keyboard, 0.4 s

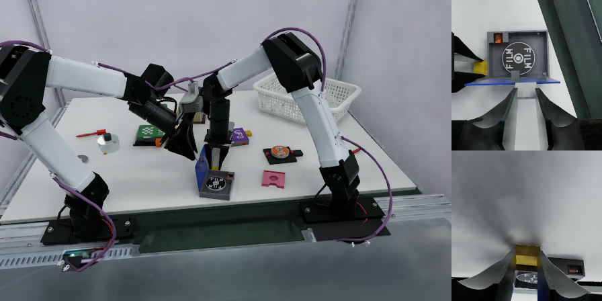R -27 595 791, -4 99 -16, 99 2 -15, 24. L -79 485 706, 82 55 -14, -16 -1 -99, 22. Camera 607, 0 56 83, 100 0 0

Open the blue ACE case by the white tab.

R> a1 w2 j1 x23 L> a15 f9 w4 q1 l1 x6
